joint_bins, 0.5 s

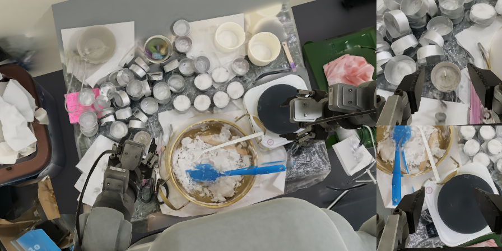R joints -65 -1 -7 127 34 -21 -27, 253 -195 148, 14 46 -88, 97 -24 3, 60. L joints 99 -71 -14 -118 -1 32 4, 296 94 32, 60 -29 -74, -44 -90 0, 49. Camera 113 32 1289, 15 -3 -99, -22 -98 0

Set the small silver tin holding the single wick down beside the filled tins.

128 128 128 128 128 128 128 154 125 132 132 135 123 123 123 83
